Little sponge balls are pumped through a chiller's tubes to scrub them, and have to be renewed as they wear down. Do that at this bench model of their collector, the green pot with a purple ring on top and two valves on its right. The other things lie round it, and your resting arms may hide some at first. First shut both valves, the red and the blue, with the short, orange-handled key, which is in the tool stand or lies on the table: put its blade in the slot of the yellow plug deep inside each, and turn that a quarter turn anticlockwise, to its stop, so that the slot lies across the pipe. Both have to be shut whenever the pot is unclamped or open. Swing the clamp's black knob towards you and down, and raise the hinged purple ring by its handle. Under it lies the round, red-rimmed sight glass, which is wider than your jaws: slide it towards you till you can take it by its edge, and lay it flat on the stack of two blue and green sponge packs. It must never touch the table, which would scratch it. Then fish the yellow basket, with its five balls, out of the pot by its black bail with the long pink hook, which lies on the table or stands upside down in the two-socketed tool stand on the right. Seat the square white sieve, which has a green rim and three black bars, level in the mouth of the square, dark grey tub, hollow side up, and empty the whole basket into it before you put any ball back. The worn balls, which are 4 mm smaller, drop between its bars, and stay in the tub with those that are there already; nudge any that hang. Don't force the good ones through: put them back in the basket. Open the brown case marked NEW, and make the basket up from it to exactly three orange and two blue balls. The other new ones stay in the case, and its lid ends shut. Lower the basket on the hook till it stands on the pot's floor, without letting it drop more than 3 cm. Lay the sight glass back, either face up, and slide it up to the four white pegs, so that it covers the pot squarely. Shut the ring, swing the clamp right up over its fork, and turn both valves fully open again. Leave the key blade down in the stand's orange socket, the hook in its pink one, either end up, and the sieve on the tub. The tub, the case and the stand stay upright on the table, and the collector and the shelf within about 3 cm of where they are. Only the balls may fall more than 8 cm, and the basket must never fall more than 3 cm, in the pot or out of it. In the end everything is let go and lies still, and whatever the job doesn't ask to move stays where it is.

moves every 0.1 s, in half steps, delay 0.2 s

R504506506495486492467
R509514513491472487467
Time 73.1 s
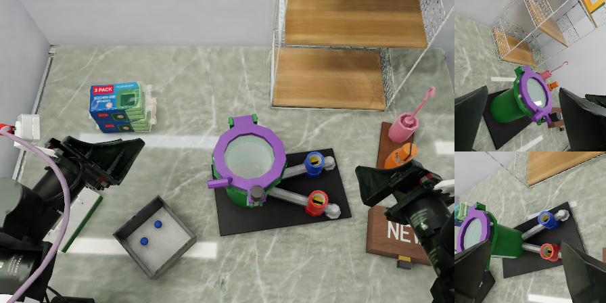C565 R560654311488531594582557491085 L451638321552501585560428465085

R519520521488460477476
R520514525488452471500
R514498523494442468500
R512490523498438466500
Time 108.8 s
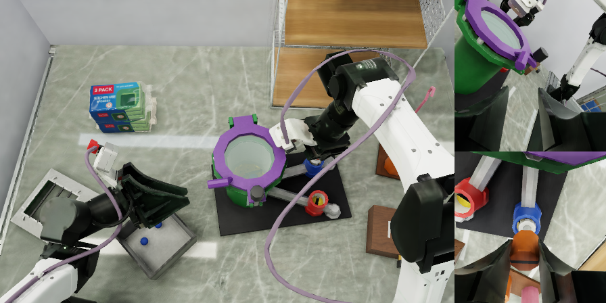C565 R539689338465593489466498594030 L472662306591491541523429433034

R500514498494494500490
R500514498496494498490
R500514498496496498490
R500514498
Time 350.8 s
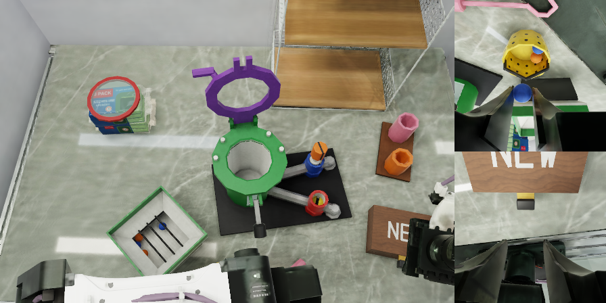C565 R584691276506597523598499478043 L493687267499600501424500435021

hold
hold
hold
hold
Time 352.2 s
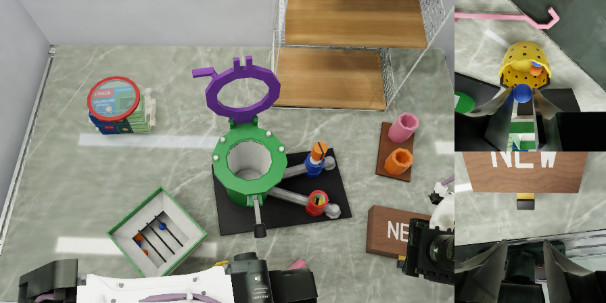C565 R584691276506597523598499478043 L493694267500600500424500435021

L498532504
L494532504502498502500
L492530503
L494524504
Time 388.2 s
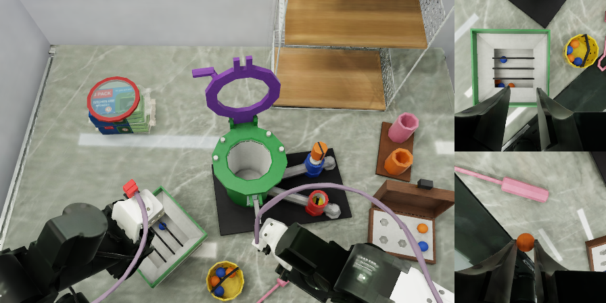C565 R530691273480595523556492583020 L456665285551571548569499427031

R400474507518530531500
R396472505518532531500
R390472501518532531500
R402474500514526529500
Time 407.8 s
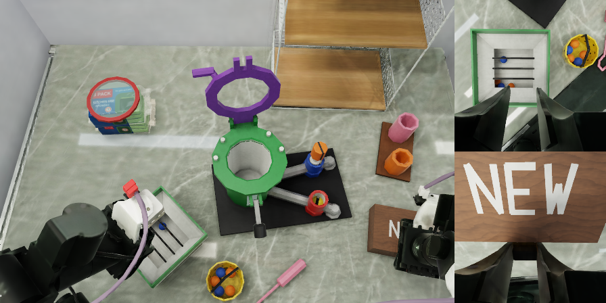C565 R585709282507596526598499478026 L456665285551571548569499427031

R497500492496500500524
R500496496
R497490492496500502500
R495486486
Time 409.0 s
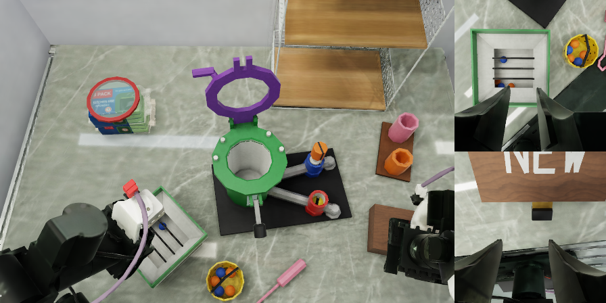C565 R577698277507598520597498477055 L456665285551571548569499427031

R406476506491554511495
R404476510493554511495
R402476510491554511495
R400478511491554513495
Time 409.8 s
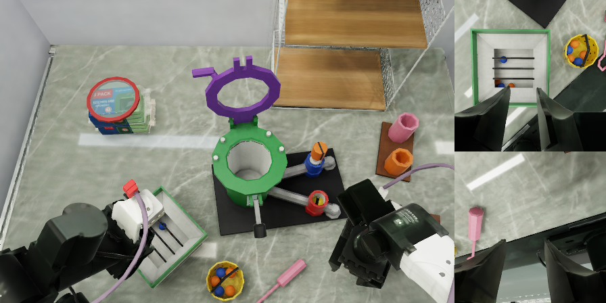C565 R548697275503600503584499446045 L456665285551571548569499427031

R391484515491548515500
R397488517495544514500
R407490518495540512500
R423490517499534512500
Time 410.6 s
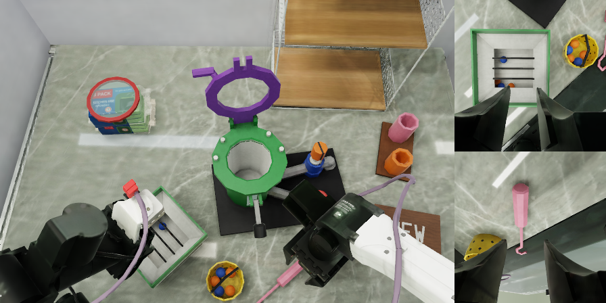C565 R528699277497600495566498425045 L456665285551571548569499427031

R488514493496506500500
R491518489496506500500
R493516488496504500500
R493516490496504500500
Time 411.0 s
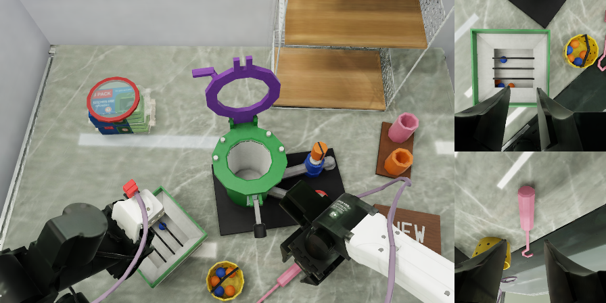C565 R527701278497600496564499423045 L456665285551571548569499427031

R491508493
R489504493
R489498493
R491498493
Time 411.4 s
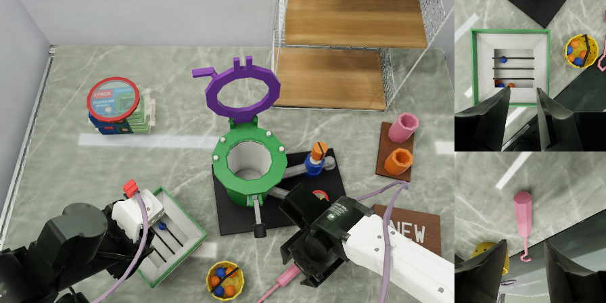C565 R527703277497600495563498423045 L456665285551571548569499427031

R493498490
R493498490
R493498492
R496498494
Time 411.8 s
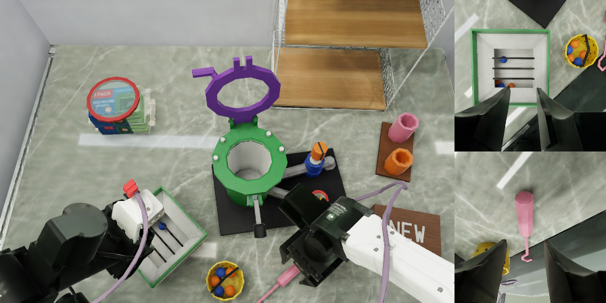C565 R527703277497600495563498422045 L456665285551571548569499427031

R500498496
hold
hold
hold
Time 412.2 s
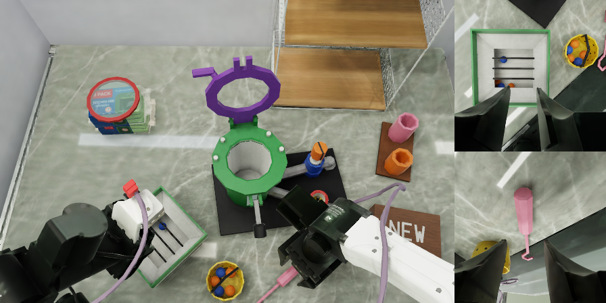C565 R526703276496600494562498422045 L456665285551571548569499427031

R495514508504500502500
R491528513506498504500
R489532515506498504500
R493538512
R493532512
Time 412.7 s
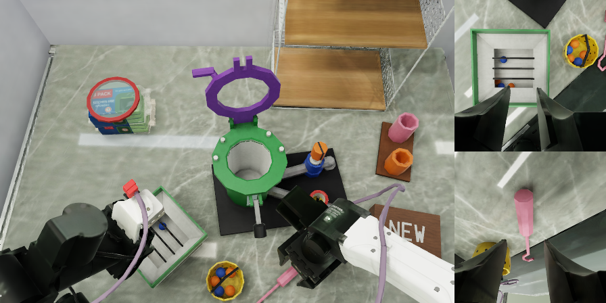C565 R526705276496600494562498421045 L456665285551571548569499427031

R495530508
R497524508504498502500
R498522506502498500500
R500520502
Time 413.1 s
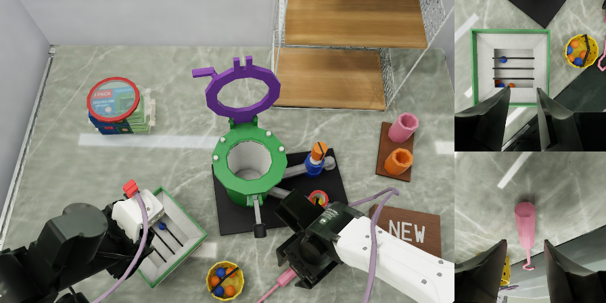C565 R526710277496600495562498421045 L456665285551571548569499427031

R504522498500498498500
R506522496
R504516498
R502512500
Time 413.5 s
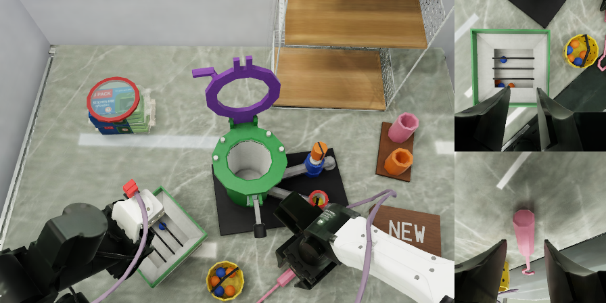C565 R526712277496600494562497422045 L456665285551571548569499427030

R500506502
R498506504
R500506502
R500506502
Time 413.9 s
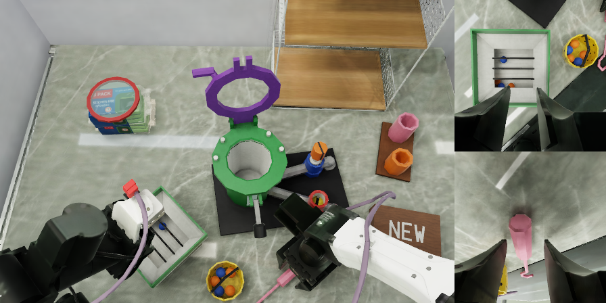C565 R526713276497600494562497422045 L456665285551571548569499427030

R500504502
hold
hold
hold
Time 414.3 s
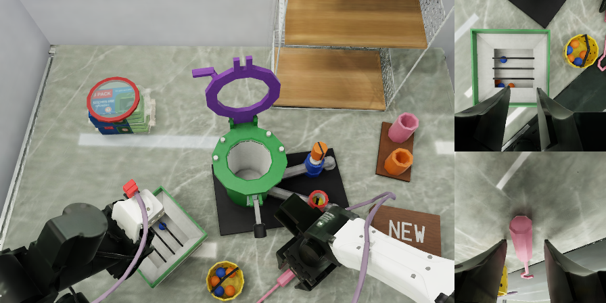C565 R526714276496600494562498422045 L456665285551571548569499427030

hold
R502500500500498498460
R502500500500498498460
R502500500500498498467
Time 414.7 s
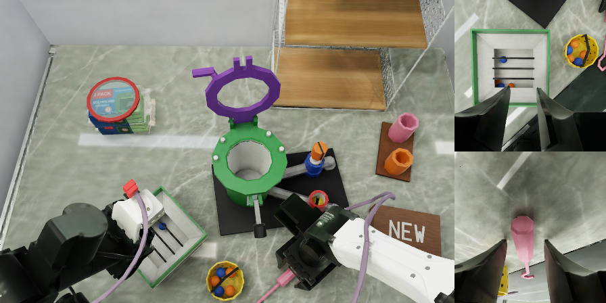C565 R526714276496600494562498422034 L456665285551571548569499427030

R502500500500498500482
R502500500500498500481
R500500500500500500481
hold
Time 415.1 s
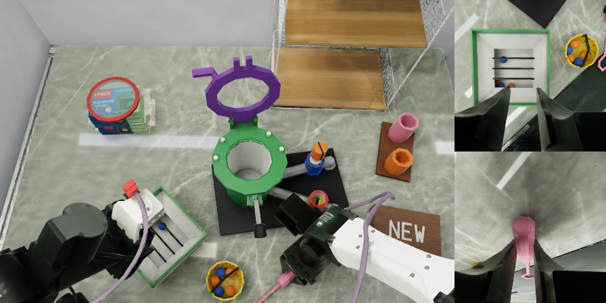C565 R526714276496600494562498422019 L456665285551571548569499427030

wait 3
R502460502
R502420502500500498490
R492400505512488505490
R479392509527478514490
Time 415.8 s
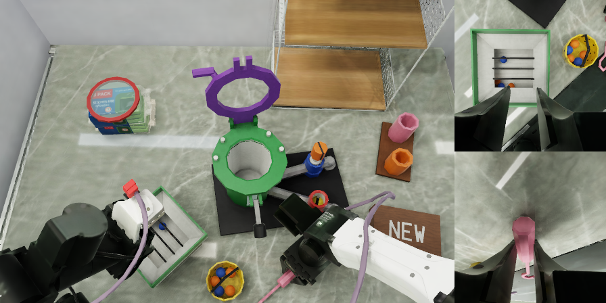C565 R526713276497600493563497422019 L456665285551571548569499427030

R480416501533468518490
R482436495533464518490
R480448501535462518490
R476452504537462520490
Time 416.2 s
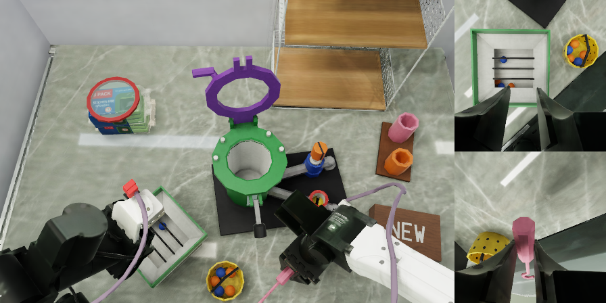C565 R524700277491600503570508429019 L456665285551571548569499427030

R472454506540460523490
R472456506540460523490
R470456508540460523490
R466454508542460525490
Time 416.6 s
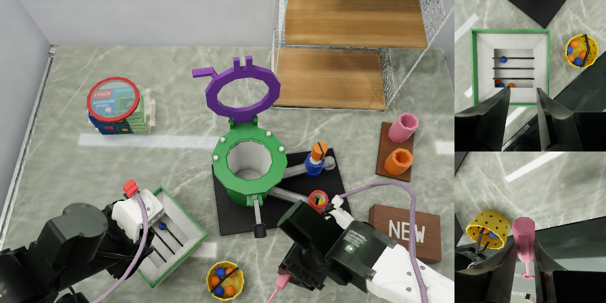C565 R521694275482597515580524446019 L456665285551571548569499427030

R464452508544460525490
R464452508544458527490
R463448510544458527490
R463448510544458529490
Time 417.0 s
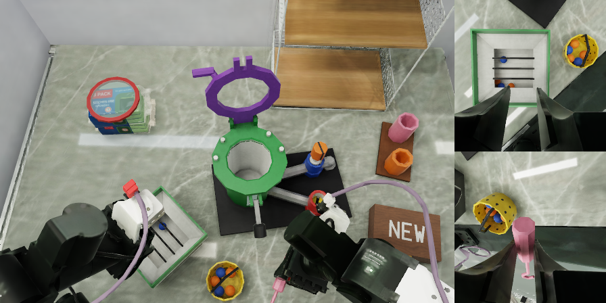C565 R518689274469592525586539467019 L456665285551571548569499427030

R458444509544458529490
R456442505544456531490
R454438503544454533490
R454438501544454533490
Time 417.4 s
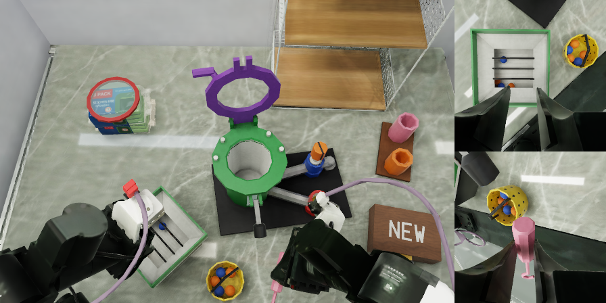C565 R516685275456583534586549491019 L456665285551571548569499427030

R454436499544454533490
R452434499544452535490
R452430497544452535490
R452430497545450537490
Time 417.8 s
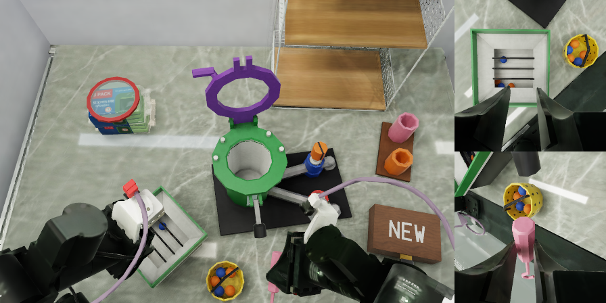C565 R512680274442573537581557516019 L456665285551571548569499427030

R454426495547450537490
R454424497547450537490
R458422499549452539490
R458420499549452539490
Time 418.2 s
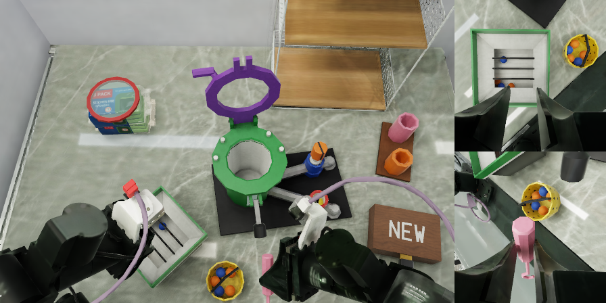C565 R508676273428561532569560541019 L456665285551571548569499427030

R460420497549452539490
R462418494549452539490
R462418494551452541490
R463420492551450539490
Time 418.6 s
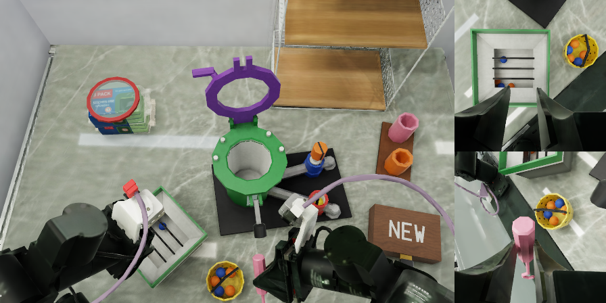C565 R504670272416549525553558562019 L456665285551571548569499427030

R465422490551450539490
R465422490551450539490
R467420490551450539490
R471420490551450539490
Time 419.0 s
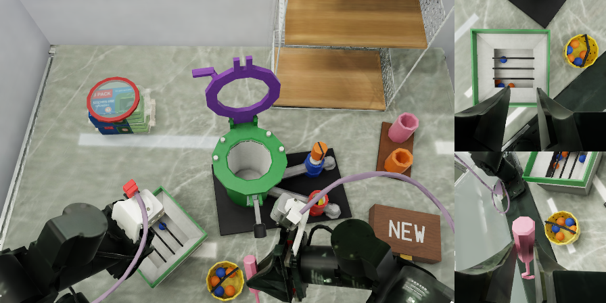C565 R500665272408536515532551580019 L456665285551571548569499427030

R473420488551450539490
R473416488553450539490
R473412486555450541490
R475408488555450541490
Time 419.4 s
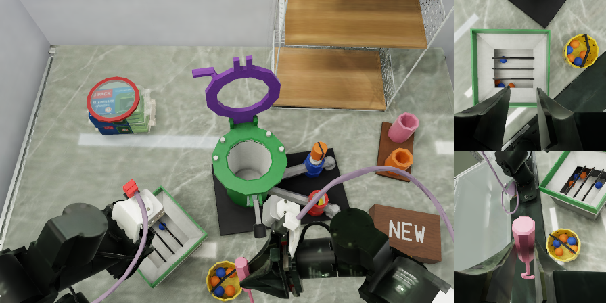C565 R496660270403524498508540592019 L456665285551571548569499427030

R475400492559452544490
R476396496561454544490
R482418495551464539490
R490438497540472531490
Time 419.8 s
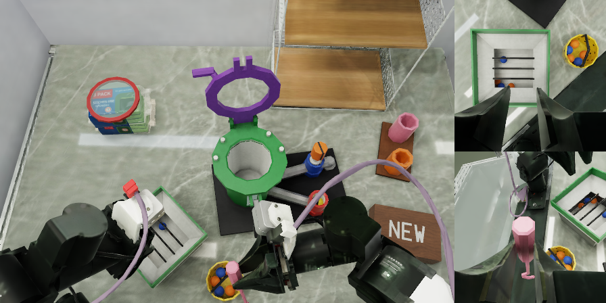C565 R492655269403515482485524596019 L456665285551571548569499427030

R496460496530480524490
R498470498525486520490
R498478500521488517490
R498486500519490515490
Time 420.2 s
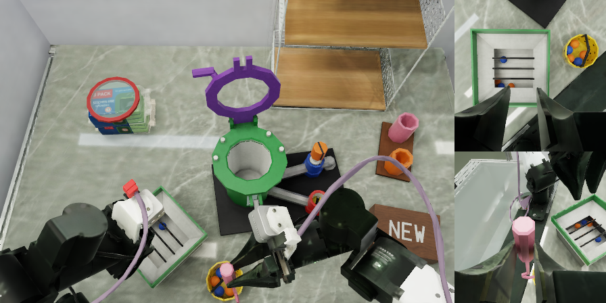C565 R490652269404510474475512596019 L456665285551571548569499427030

R500488500515490513490
R502488498513492511490
R504484498511492511490
R504482498511494511490
